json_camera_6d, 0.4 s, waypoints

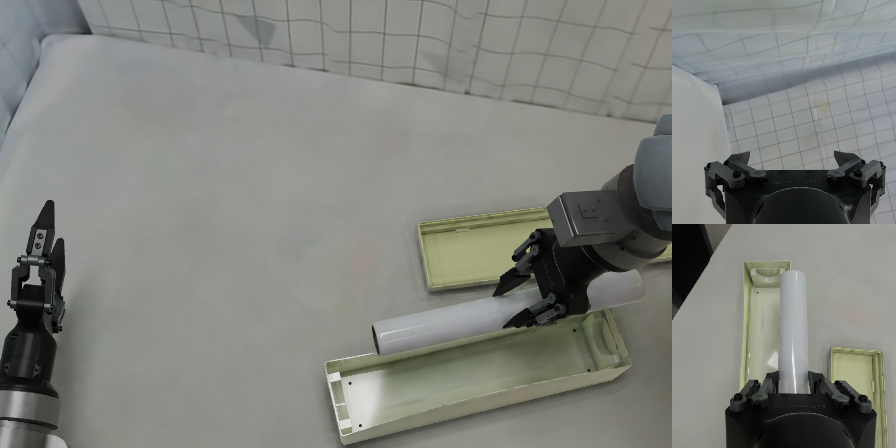R 183 93 910, -37 45 81, -22 -89 39, 34. L -291 -4 865, 4 -92 40, 20 -38 -90, 101. Camera 990, 0 -40 -92
{"right": {"position": [0.183, 0.093, 0.910], "rotation": [-0.902, 0.030, -0.430, -0.217, -0.894, 0.393], "gripper": 0.034}, "left": {"position": [-0.291, -0.004, 0.865], "rotation": [-0.979, -0.117, -0.166, 0.199, -0.383, -0.902], "gripper": 0.101}}

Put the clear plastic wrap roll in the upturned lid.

{"right": {"position": [0.254, 0.014, 0.981], "rotation": [-0.912, -0.015, -0.409, -0.159, -0.907, 0.389], "gripper": 0.000}, "left": {"position": [-0.291, -0.004, 0.865], "rotation": [-0.979, -0.117, -0.166, 0.199, -0.385, -0.901], "gripper": 0.102}}
